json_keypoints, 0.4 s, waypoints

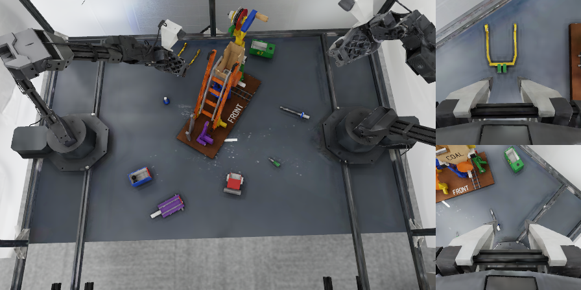R 154 -332 299, 38 33 -86, 66 -75 0, 45. L 278 139 55, 42 -27 -86, -55 -84 0, 41. Camera -319 -13 968, 30 1 -95, -2 -100 -1
{"right": {"points": [108.1, -371.7, 402.4, 132.4, -307.8, 298.5, 175.2, -357.0, 298.8]}, "left": {"points": [226.8, 172.3, 158.4, 261.2, 114.0, 54.7, 294.4, 165.0, 54.9]}}

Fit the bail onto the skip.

{"right": {"points": [108.0, -371.7, 402.6, 132.1, -307.5, 298.7, 175.4, -357.3, 298.9]}, "left": {"points": [250.4, 164.7, 122.9, 283.8, 108.9, 17.7, 315.5, 160.2, 17.8]}}
